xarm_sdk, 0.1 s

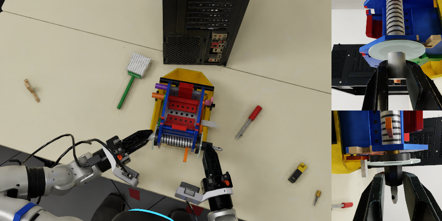R 271 -68 169, 88 47 -6, 8 -4 100, 20. L 267 71 168, 74 -67 0, 0 -1 -100, 18. Camera 81 -28 942, 31 10 -95, 30 -96 0
right.set_servo_cartesian([270.7, -68.4, 168.8, 93.2, -4.0, 117.8])
right.set_gripper_position(207)
left.set_servo_cartesian([266.6, 70.8, 167.9, -89.7, -0.2, -132.3])
left.set_gripper_position(186)

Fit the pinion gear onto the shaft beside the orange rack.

right.set_servo_cartesian([274.7, -80.8, 167.8, 93.3, -3.9, 115.6])
right.set_gripper_position(0)
left.set_servo_cartesian([266.5, 70.6, 168.3, -89.7, -0.1, -132.4])
left.set_gripper_position(0)
